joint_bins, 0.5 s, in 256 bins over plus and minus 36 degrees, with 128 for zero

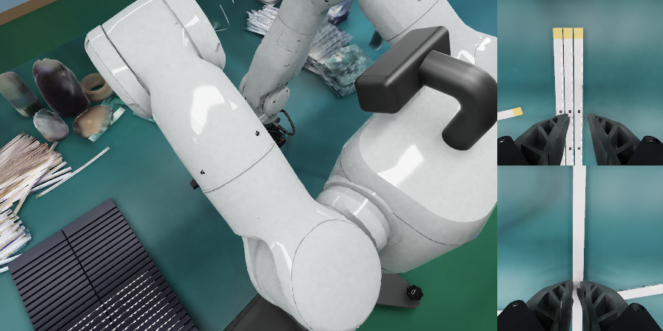R joints -150 97 106 -107 14 -11 11, 341 -84 12, 1 0 -100, -2 100 0, 8. L joints 144 92 -108 -110 -12 -13 -18, 330 90 38, 0 0 -100, 0 100 0, 18. Camera -9 310 798, 36 -36 -86, -71 -71 0

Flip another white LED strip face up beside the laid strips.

144 126 131 119 131 121 130 0 128 128 128 128 128 128 128 60
